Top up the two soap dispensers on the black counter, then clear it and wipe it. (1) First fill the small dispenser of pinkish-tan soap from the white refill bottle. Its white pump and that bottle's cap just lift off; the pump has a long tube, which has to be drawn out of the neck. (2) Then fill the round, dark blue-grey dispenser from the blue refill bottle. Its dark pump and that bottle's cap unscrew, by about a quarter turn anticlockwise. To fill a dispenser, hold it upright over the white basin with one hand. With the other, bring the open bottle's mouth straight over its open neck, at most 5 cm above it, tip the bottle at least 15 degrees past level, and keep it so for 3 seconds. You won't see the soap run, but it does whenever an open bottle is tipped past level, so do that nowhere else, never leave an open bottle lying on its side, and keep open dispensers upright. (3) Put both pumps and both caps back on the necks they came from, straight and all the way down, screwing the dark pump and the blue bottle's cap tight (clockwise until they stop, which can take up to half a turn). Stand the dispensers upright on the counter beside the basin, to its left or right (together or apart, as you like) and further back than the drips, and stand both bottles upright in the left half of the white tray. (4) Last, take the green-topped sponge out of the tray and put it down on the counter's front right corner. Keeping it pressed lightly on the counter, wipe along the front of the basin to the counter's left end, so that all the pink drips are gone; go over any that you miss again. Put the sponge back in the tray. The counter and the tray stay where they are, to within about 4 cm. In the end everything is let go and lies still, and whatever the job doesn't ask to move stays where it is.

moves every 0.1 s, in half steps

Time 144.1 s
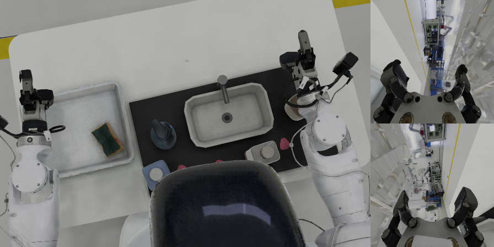C582 R569783344478508597497600491121e602768205 L409779319491510599501401510120e423761178

R507496489503498488500 L525500493499508508500
R516492478506496477500 L550500485500516516500
R523492470509494469500 L569500479500522522500
R523492468510494467500 L573502478499524524500
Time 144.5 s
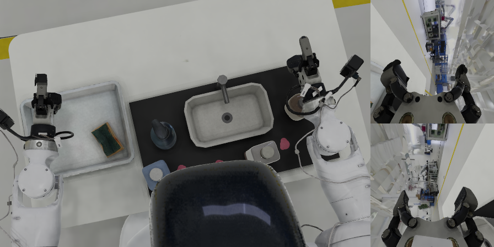C582 R572781339476507597514599497121e607765202 L419779317501509600515402509120e421759175

R519496476506496477500 L552502483500518516500
R519494476506496477500 L552502483500518516500
R521492472507494471500 L565500479500522522500
R516492478506496477500 L554500482498518516500
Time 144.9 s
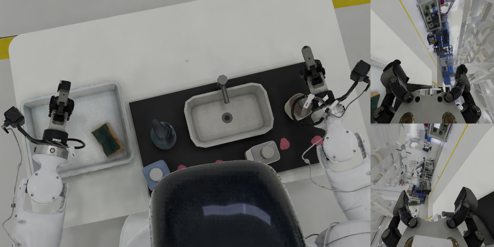C582 R576780334474506596532595502121e613760198 L430779313513510599529404506120e418756173

R517494476506496477500 L554502482498518516500
R519492470509494471500 L564502481500522522500
R518494478506496477500 L554502484500518516500
R518494478505496476500 L554500484500518516495
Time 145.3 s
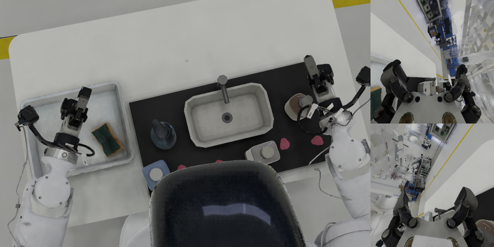C582 R579779329472506596547588508121e617755195 L441779310524513596541409502120e415754172

R521490472507494471500 L565500479500522522495
R519492476506496477500 L552500481500516516500
R517496476506496477500 L552502481500516516494
R519492472509494471500 L565504477500522520495
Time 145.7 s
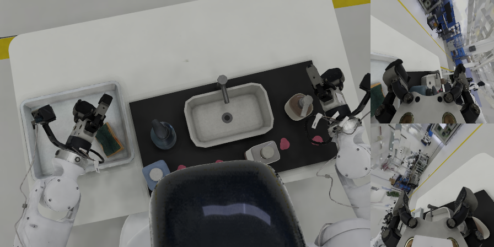C582 R583777324469506595563576515121e622749191 L452779306534517592554416495113e412752172

R518494478506494479500 L552500481498518516500
R519494476506496477500 L552500483500518516494
R521490472509494469500 L564500481502522522494
R515492475506496479500 L552500483500518516500
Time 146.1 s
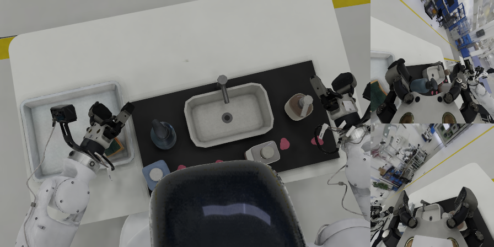C582 R587775320467507594575563522121e625743188 L464780302544522587563424488107e409750174

R517498476506496479487 L552498483500518516494
R517498470507494471487 L563502478500522522495
R516500478505496476491 L554498482501518514500
R507522475506496477481 L552496483501516514494
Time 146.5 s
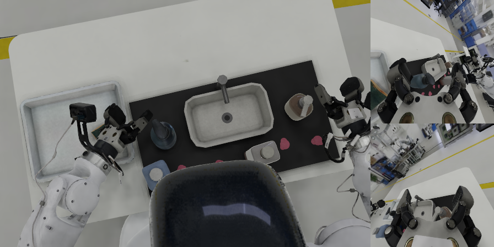C582 R590775315465508593584547527105e626739184 L474781299551529581570432480101e407750176

R503544468509494471482 L563502478500520522495
R503544472504496478489 L552496481502518516500
R501548474504496482480 L546496485503516512494
R497558472506496479482 L548502483500518516494
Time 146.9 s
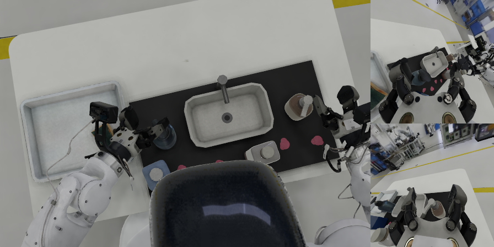C582 R590782310463509593589533532085e626738183 L483781295556534576575440472096e406750180

R495574467505496476488 L556498482500520518500
R496544481503498486500 L535496492501510510500
R498542482503498486489 L535494490501510508495
R496552477508496481489 L546500485501516514495
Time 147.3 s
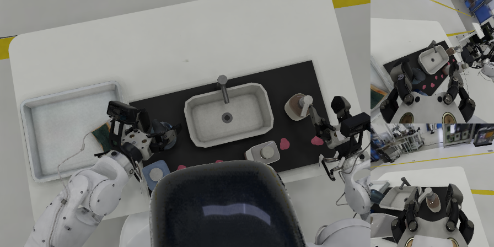C582 R589794304462510592592517536067e624741183 L492782292560542569578449463089e406752185

R495572469506496477493 L558496482502520516500
R498544482503498486500 L537494490501512510500
R498538484501498488500 L544494487501514512495
R496544481506498483500 L558500482502520520495
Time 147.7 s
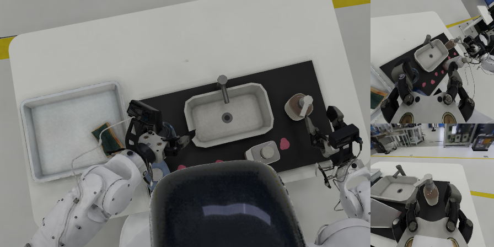C582 R588803301461512591592506538063e623743184 L500783289561548563579457456086e407754190

R496542481503498486500 L556494484501518514500
R499518494 L556494484501518514494
L562498480502520520494
L554494484503516514500
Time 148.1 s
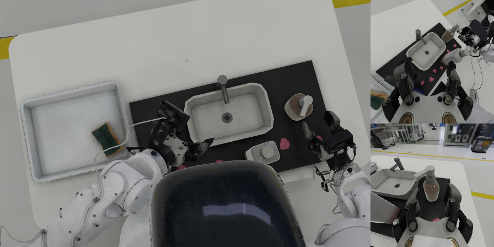C582 R588808298461513591592500539063e622744184 L512783285562557554577469444078e412758201

L556494482503518514494
L565500479500522520495
L556496484501518514500
L554496486503518514494
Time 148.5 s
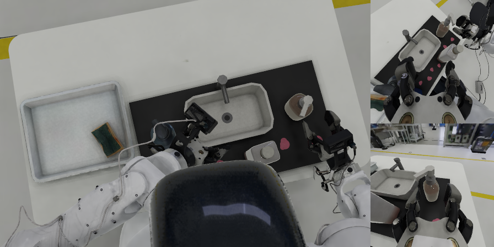C582 R588808298461513591592500539063e622744184 L523783281561565546572478435073e419760211

L560502480500522522494
L554498484500518516500
L554496486503518514494
L561504478502520520495
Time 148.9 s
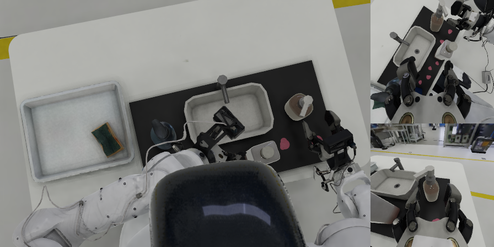C582 R588808298461513591592500539063e622744184 L534784277557573538566487426065e427761222

L554496484502518516500
L548498487501516514500
L541500488501514514500
L544498487501514512500e536476558
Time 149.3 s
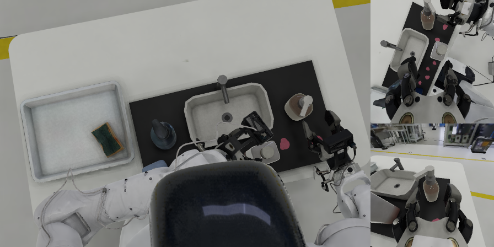C582 R588808298461513591592500539063e622744184 L543784273553579531558493419064e437760232

L533500489501512510500e526472555
L519500496503508508500
L517500496501506506500
L519500494501506506500
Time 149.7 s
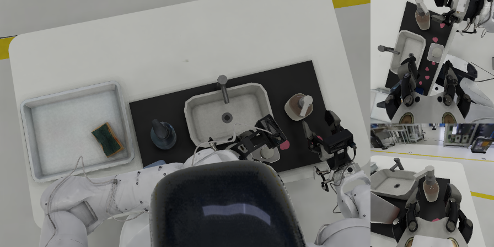C582 R588808298461513591592500539063e622744184 L547785272550581529554497416064e441756239

L519500494501506506500e512474537
L517500496499506506500e508468541
L512498501501506506500
L514498497502506504500
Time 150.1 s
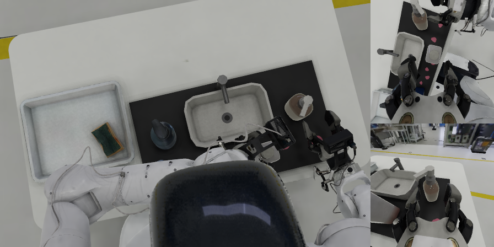C582 R588808298461513591592500539063e622744184 L550785271548583528551499414064e443752245

L513500493
L506500497e502480522
L502500498e498480520
L497500506
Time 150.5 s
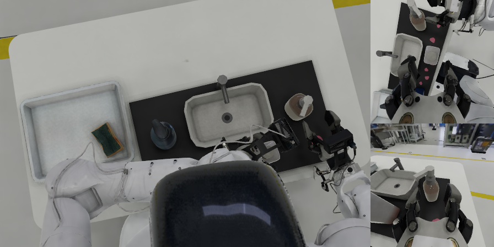C582 R588808298461513591592500539063e622745184 L552784270548584527549499413064e444750248

hold
hold
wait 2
R494500499498512500500 L508516501500500502484
R490498501496526500500 L516532504500500502484
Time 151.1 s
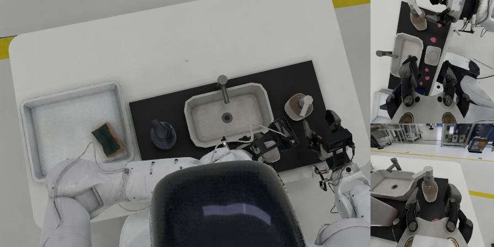C582 R588808299467514593594498533063e620745182 L552787271547584527550500413054e445750248

R478496498494534503500 L522538504500502500488
R478496498494538503500 L520536504e512496505
R476494499494538501500 L516528504e509492511
R476494501494538501500 L512518505
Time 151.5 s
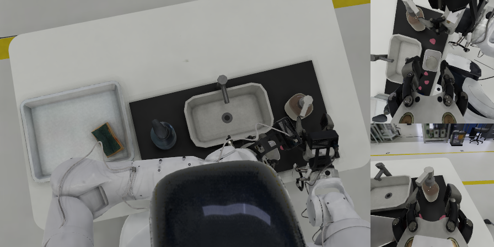C582 R585808299494518598600499506063e609750176 L555793272547584527549500413047e447750248

R477492510496536504494 L508508503500500500460
R478496514496532504494 L506502499500500500460
R486500533498522502488 L504482496500500500466
R493506548498512502490 L504466496500500500470
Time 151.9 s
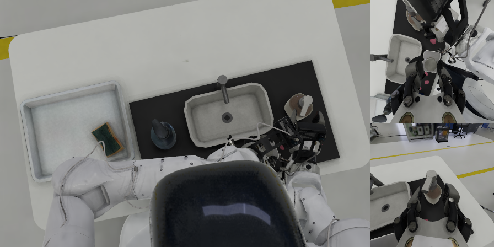C582 R583808303513521597599499486052e599756176 L555793273546584527550500413031e448749249

R501506544500504502494 L506456499500502498470e501474524
R502504534 L506456499500502498470e501470528
R502504518500500500460 L504472502
R501500508500500500460 L504488498
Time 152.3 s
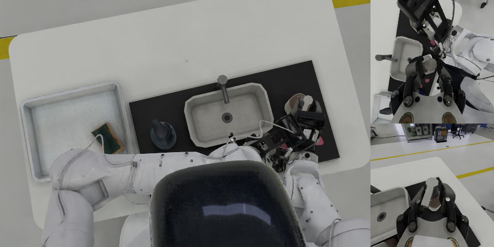C582 R583808309514521597599500485034e598760181 L556787273547584527550500413031e448745252

R500502500500500500465 L504496496
R500502500500500500470 L504496496
R500502500498500500470 L502496496
R500502500498500500470 L502498498
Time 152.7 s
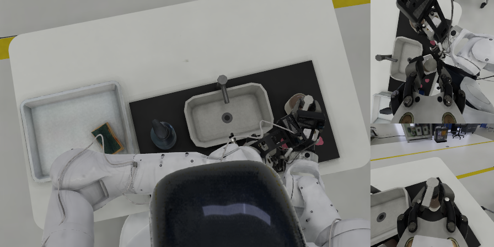C582 R583808309514521597599500485031e599760181 L556787273547584527549500413031e448745252

R500490500500498500490
R500478500500496500490
R500454500500488500490
R498438500500480500490
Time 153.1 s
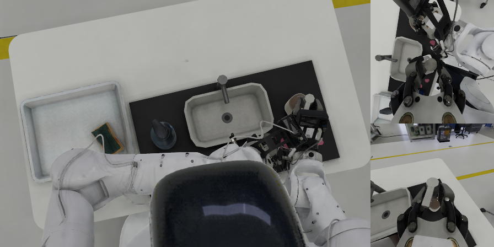C582 R582803309508522597600500492031e603757180 L556787273547584526549500413031e448745252

R500426500502472500490 Le497484514
R500428500500470500490 Le496480516
R502450498500480498490 L498500504
R500458498502484498490
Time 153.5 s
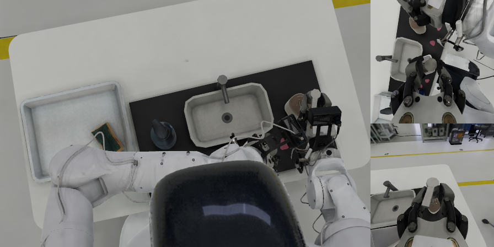C582 R582791309491521597600500509031e614748179 L556786273547584527549500413031e448743254

R498460498500482498490
R502458500500484498490
R500466500500488500490
R500480500500492500490 Le497484512
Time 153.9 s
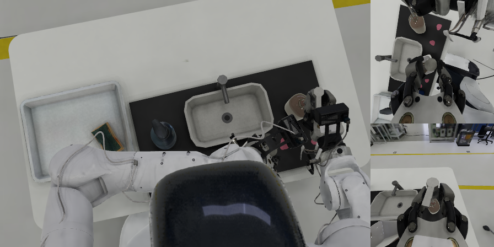C582 R582784309482521596598500519031e619742179 L556786272547584526549499413031e448742254

R500482500500492498490 Le497484512
R500484500500492500490
R498482500500494500490
R498484500500494500490
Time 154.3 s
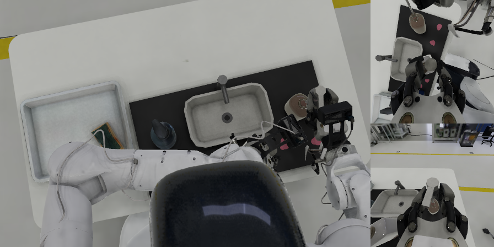C582 R582782309477521595597500523031e621740179 L556786273547584527549500413031e447741255

R498482500500492500490
R500482500500494498490
R500488500
R498496498
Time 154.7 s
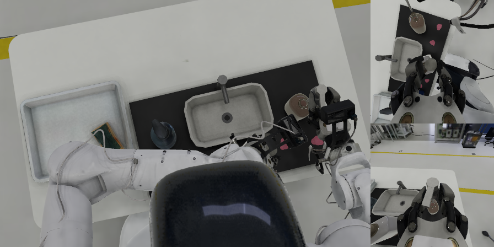C582 R582779309474521594596499526031e623738179 L556786272547584526549500413031e447741256

hold
hold
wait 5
R503500514492496495490 L472498513500492500490
R505500529483494490490 L445496524500484500490
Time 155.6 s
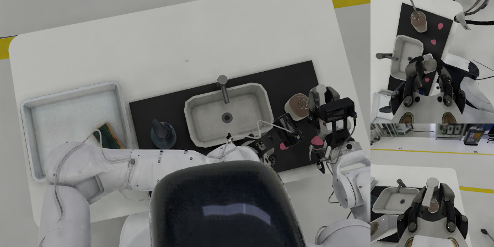C582 R582780310473527592596499528031e624738181 L553787274546584528552499415031e445741255

R505492531487494491490 L449496525502484500490
R503492530489494491490 L449494525502484498490
R505500533483494490490 L441494528500482498490
R506498537481492488490 L432494533500480500490e447488492
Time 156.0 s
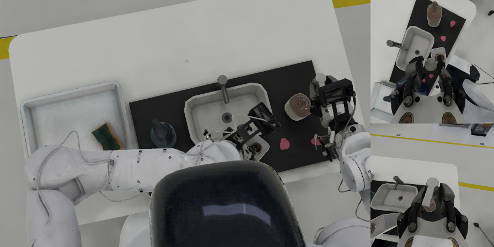C582 R583780316471540587594496533031e630737189 L541786280542584534563500422031e435740254

R507496529489494491490 L456494521500488500490e466488496
R506504523489494491490 L456494521500488500490
R504518519483494488490 L443494526500484500490
R504516523481494486490 L432494533500480500490
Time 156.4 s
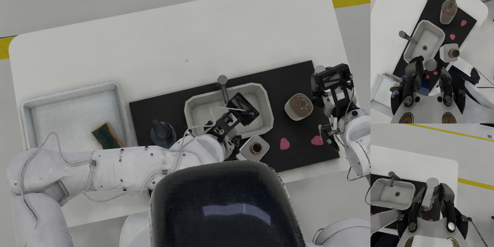C582 R584782320471552580592493538031e634735198 L530785285538584539571500430031e427738252

R504510517487496493490 L454496521500486500490
R503516512487494493490 L454496519500486500490
R503532508481494488490 L443494524500482500490
R503534512481492486490 L432496531500480500490
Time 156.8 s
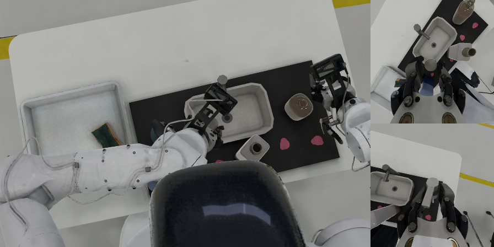C582 R584787322472563572590492543031e638732207 L518784290533584543579500438031e420737249

R503522510489496491490 L456496519500488498490
R503524508487496491490 L454496519500486498490
R501532506481494490490 L443496524500482500490
R505532513479492488490 L432496531500480500490
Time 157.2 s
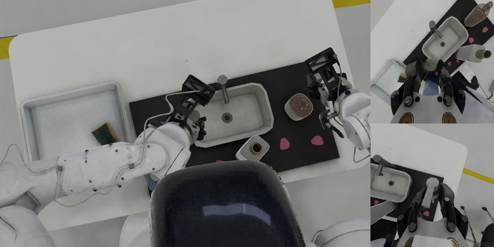C582 R584793323473573563588491548031e640729217 L507784295528584547585500448031e413736244

R505520511487496491490 L454496521500486500490e478506476
R505520513487496491490 L452500519500486500490e481510474
R503532510481494488490 L444506520498482498490
R504532515481492486490 L431508527498478500490
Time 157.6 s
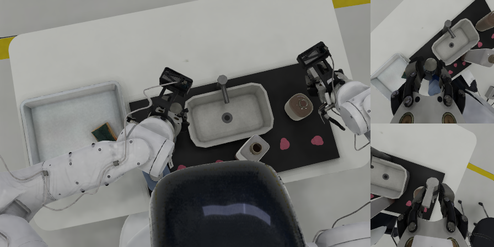C582 R585800324477582552584490553031e639729226 L496784300523584549591500458031e408736239

R501516514491496493490 L456506515500486500490
R501518514488496495490 L459518510500488500490
R503530510481494490490 L449532509500484500490
R503532514481494488490 L435540509498478500490e483524452
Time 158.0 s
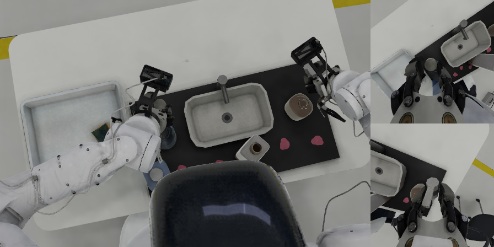C582 R586805325481589541581491558031e635736232 L486788302517584552595500468031e404737234

R499516514491496493490 L457526506498486500490e494524463
R499518512489498493490 L460530502498486500490
R503530508481494490490 L449536507500482500490
R501534512479494490490 L435548505500480500490
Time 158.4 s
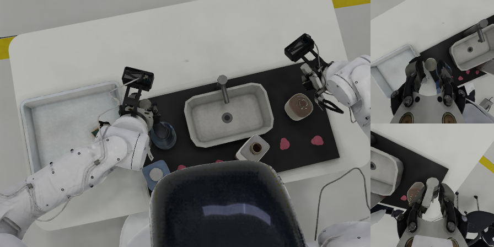C582 R586811326486595529578493562031e630741238 L476794304511583554598500479031e403741227

R501520512489496493490 L456534501498486500490e498520464
R499520512489496493490 L456534501498486500490e502524464
R503530508481494488490 L451538505500482498490
R499534512479494488490 L437546503498480500490
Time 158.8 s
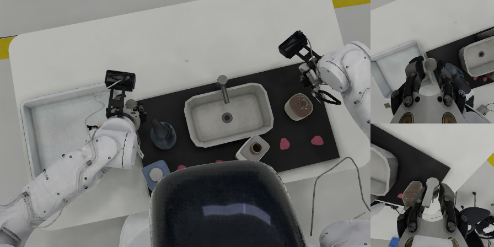C582 R587816328492598518575495566031e623745246 L466801305506583555600500491031e402744220

R499520512487496493490e480494540 L456534501498486502490
R501520510489496493490e482488540 L455532503498484502490e507520473
R507528511485494488490 L447538506500482500490e510524465
R503534510481494488490 L441548504498480498490
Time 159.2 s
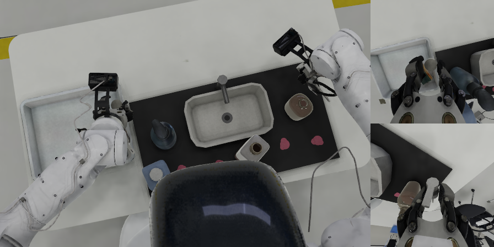C582 R587822329498600507572497569031e618745254 L456808306499584555600500502031e402747214

R499522508487496493490 L460534500498486500490
R501526506490498495490e481490532 L458532502498486500490
R502536504493498493490e481488532 L447538506500482500490e515522473
R504542504491498493490 L437546505500478500490e519526470
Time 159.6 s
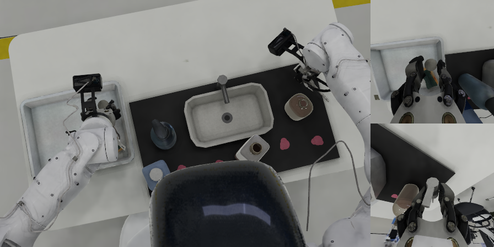C582 R587828330502600499571499571031e612745260 L445815308492584554599501514031e404749210

R502528504494498495490 L462534500498486498490
R502520504 L462534500498486498490
R500520504 L451540505500482500490
R500524500 L441548502498480500490
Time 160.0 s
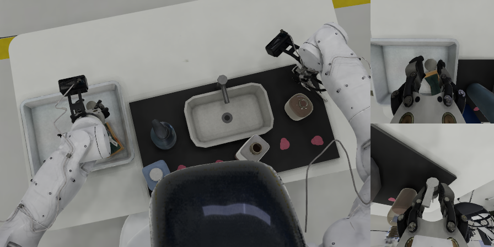C582 R587832331503600498570499571031e609746262 L437821308487584553597500523031e406752208

R500518500e497490512 L464534502498488500490e522522486
R502510500e501486510 L476534501500492500490e528524487
R506504503 L484540498500492498490
R504504500 L480540496498492498490
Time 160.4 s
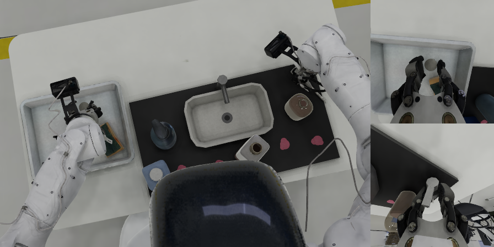C582 R587835331503600498570499572031e609745263 L430829309483584552595500531031e410756206

L486532499498494498490
L490522501
R502504500500500500522 L498520500
R502504500500500500522 L502518500e521514494
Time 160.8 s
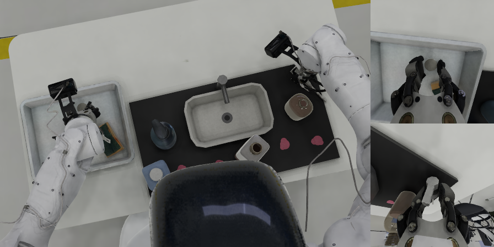C582 R587835331503600498570499571040e609744263 L428834309482584552595500533031e412757206

R502502498498500500519e503488508 L502518498e521516494
R500500500500500500505e503486508 L502520496
R506496505 L500518496
L502514498
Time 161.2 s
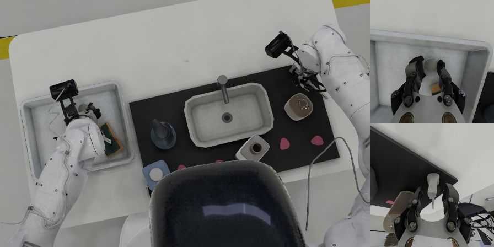C582 R587835331503600498570499571052e609743264 L428837309482584551594500533031e414759205

L502512498
L502508498500498500522
L502504498500498500522
L502502498500500500519
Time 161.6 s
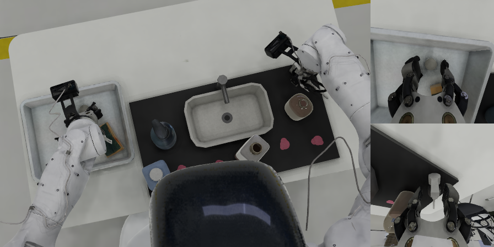C582 R587836331503600498570499571052e609743264 L428838309482584551594500534049e415759205

hold
hold
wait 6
R498468500500500500506 L505468486
R498436500502500502506 L511436473500502500500
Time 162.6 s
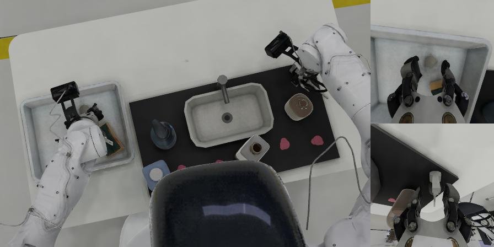C582 R587832330503600497570500571056e612742263 L429834307482584551594500534051e413758203

R496422500511504509511 L511404469506512499500
R497426492517506514509 L510390467510518497500
R498448482519506514513 L505404470510520497500
R498464482519506514509e559466456 L507420475510520497500e465464450
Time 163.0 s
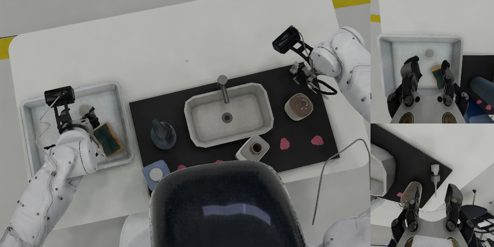C582 R586818329493599510574498567070e623736256 L432815301490581558598496522051e403750195

R498472478516504516505e553464457 L506428477510518497500e471466453
R504484484509502507500 L504456484506510499500
R502482484511504509508 L520466484506512499500
R492472483518506516508 L545462477508518497500
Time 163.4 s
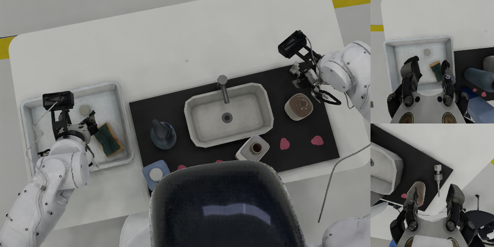C582 R585814327484597521576498565077e631730249 L435805298498577564599493511051e399746188

R502472480517506514505 L547462477510520497500
R498476478515506512507 L553474477508518497500
R498474482517506514507 L561482476508516497500
R498474480517504514505 L571484473508518497500
